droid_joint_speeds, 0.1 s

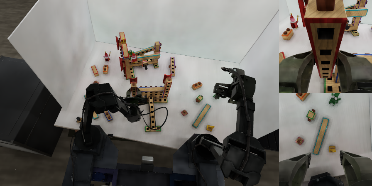R joints -21 -33 40 1 71 -4, 219 -362 267, 18 -7 -98, -30 -95 1, 55. L joints -64 18 54 103 68 17, 312 94 151, 95 11 -29, 12 -99 0, 31. Camera -197 31 996, 50 3 -87, 7 -100 1

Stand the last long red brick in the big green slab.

[0.00, 0.00, 0.00, 0.00, 0.00, 0.00, 0.18, 0.01, 0.03, 0.02, 0.10, -0.02, -0.07, 1.00]
